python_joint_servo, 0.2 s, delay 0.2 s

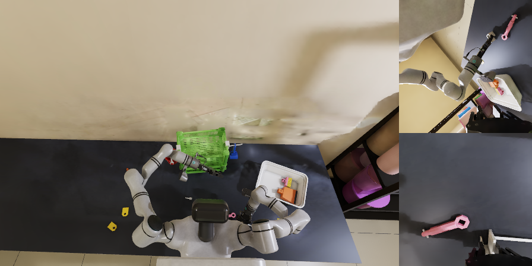R joints 16 82 -124 -105 -109 -89 -128, 117 -226 35, -32 18 -93, -22 -97 -11, 23. L joints -61 -82 122 65 38 70 25, 309 -75 335, -25 -90 -36, 63 13 -77, 28. Camera -126 14 1422, 54 2 -84, 3 -100 -1
right.servo_j([0.276, 1.434, -2.170, -1.829, -1.906, -1.560, -2.232])
right.gripper.move(0.023)
left.servo_j([-1.066, -1.434, 2.127, 1.129, 0.667, 1.224, 0.438])
left.gripper.move(0.028)

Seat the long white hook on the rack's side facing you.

right.servo_j([0.294, 1.387, -2.118, -1.925, -1.841, -1.620, -2.163])
right.gripper.move(0.000)
